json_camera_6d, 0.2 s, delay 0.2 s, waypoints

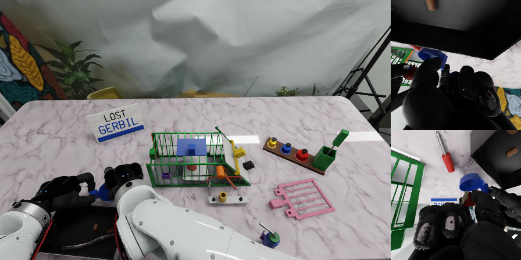R -229 159 567, -65 51 56, 10 79 -60, 23, tips 0 -131 195, -5 -170 193, 4 -124 127, 12 -119 122, 28 -129 114. L -293 181 573, 66 31 69, -47 -55 69, 9, tips -18 145 181, -22 165 179, -11 135 117, 3 131 110, 8 131 91. Camera 615, 1 -69 -73
{"right": {"position": [-0.229, 0.159, 0.567], "rotation": [0.752, 0.339, 0.565, 0.098, 0.791, -0.604], "gripper": 0.023, "thumb": [0.000, -0.131, 0.195], "index": [-0.005, -0.170, 0.193], "middle": [0.004, -0.124, 0.127], "ring": [0.012, -0.119, 0.122], "little": [0.028, -0.129, 0.114]}, "left": {"position": [-0.293, 0.181, 0.573], "rotation": [-0.592, 0.776, 0.220, -0.465, -0.551, 0.692], "gripper": 0.009, "thumb": [-0.018, 0.145, 0.181], "index": [-0.022, 0.165, 0.179], "middle": [-0.011, 0.135, 0.117], "ring": [0.003, 0.131, 0.110], "little": [0.008, 0.131, 0.091]}}

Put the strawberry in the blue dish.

{"right": {"position": [-0.253, 0.150, 0.575], "rotation": [0.732, 0.471, 0.493, -0.057, 0.763, -0.644], "gripper": 0.024, "thumb": [0.000, -0.131, 0.195], "index": [-0.005, -0.170, 0.193], "middle": [0.004, -0.124, 0.127], "ring": [0.012, -0.119, 0.122], "little": [0.028, -0.129, 0.114]}, "left": {"position": [-0.290, 0.179, 0.572], "rotation": [-0.585, 0.780, 0.223, -0.466, -0.549, 0.694], "gripper": 0.000, "thumb": [-0.018, 0.146, 0.181], "index": [-0.022, 0.165, 0.179], "middle": [-0.011, 0.135, 0.117], "ring": [0.003, 0.131, 0.110], "little": [0.008, 0.131, 0.091]}}
